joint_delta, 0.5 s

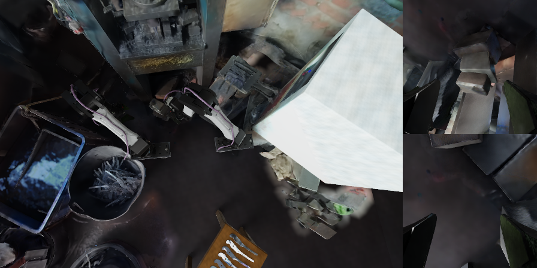R joints 51 139 52 29 3 0, 249 65 264, 36 37 -86, 76 -65 4, 87. L joints 41 147 81 -40 8 -77, 278 397 278, -12 -29 -95, 85 46 -25, 86. Camera -92 -2 1323, 18 -6 -98, -10 -99 4

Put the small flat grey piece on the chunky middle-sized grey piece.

R492449446558502507501 L500500500500500500501
